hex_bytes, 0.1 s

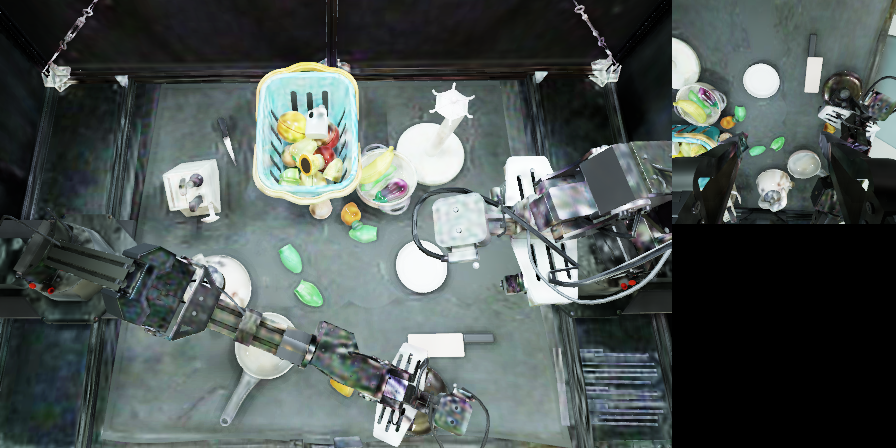R 202 556 144, -9 100 0, 5 0 -100, 61. L 138 879 -30, 41 90 -16, 36 0 93, 40. Camera 910, 1 95 31, 100 -1 0

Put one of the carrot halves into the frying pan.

8008008008008008000007EE7E57677F88127ED576
